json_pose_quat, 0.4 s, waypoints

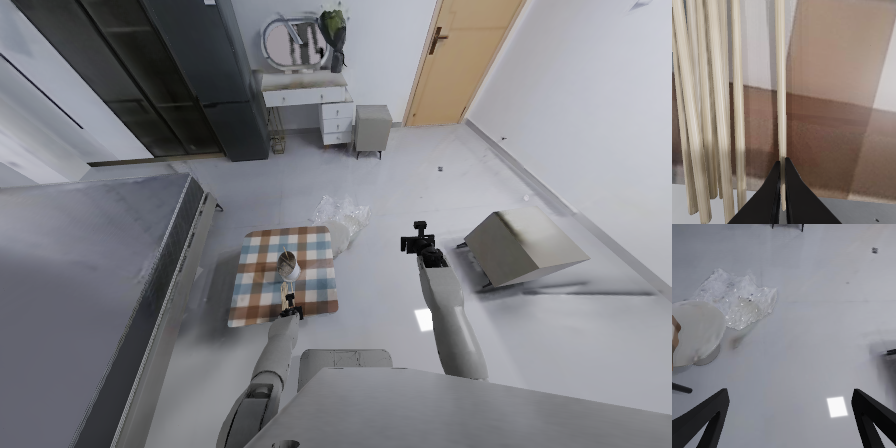R 594 -291 418, 78 -8 -62, 0 -99 12, 89. L 350 283 14, 27 7 -96, 24 -97 0, 4. Base. Camera 159 61 1152, 57 0 -82, 0 -100 0
{"right": {"position": [0.594, -0.291, 0.418], "rotation": [0.057, 0.899, 0.027, 0.434], "gripper": 0.089}, "left": {"position": [0.350, 0.283, 0.014], "rotation": [0.017, -0.982, -0.121, -0.141], "gripper": 0.004}, "base": [0.000, 0.000, 0.000]}

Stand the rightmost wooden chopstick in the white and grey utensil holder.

{"left": {"position": [0.353, 0.282, 0.032], "rotation": [0.018, -0.980, -0.117, -0.160], "gripper": 0.000}}
